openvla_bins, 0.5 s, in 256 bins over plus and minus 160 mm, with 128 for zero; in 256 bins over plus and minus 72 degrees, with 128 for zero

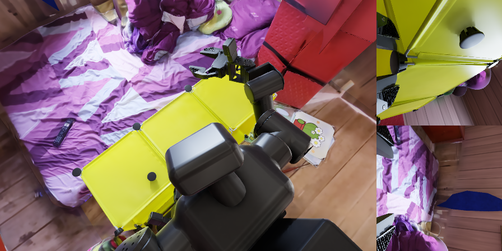R 22 -285 930, -82 -35 46, 52 -78 35, 82. L -30 241 948, -1 -71 71, 40 -65 -65, 39. Camera 963, 0 -39 -92

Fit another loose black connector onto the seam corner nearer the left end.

128 128 128 128 128 128 255 126 125 130 128 128 128 76
